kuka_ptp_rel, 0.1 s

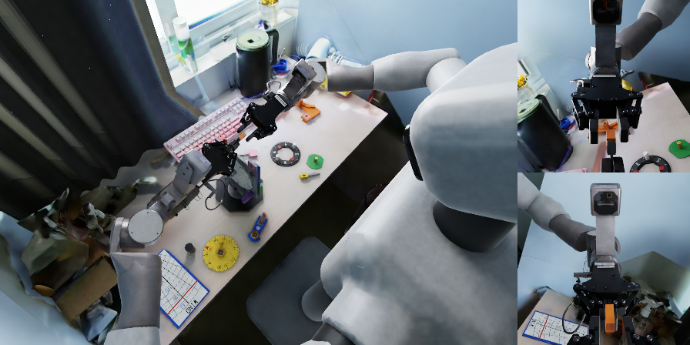R joints 73 52 -91 -90 66 -34 50, 399 -2 318, -11 99 3, 93 9 36, 20. L joints -44 60 57 -104 -49 -17 -43, 400 33 303, 11 -99 -3, -93 -9 -36, 2. Camera 91 256 798, 37 -36 -85, -69 -72 0

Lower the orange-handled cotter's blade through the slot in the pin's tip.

R: PTP_REL {A1 0.01, A2 -0.15, A3 0.00, A4 -0.11, A5 -0.18, A6 0.11, A7 -0.33}
R: GRIP(19.7)
L: GRIP(0.0)
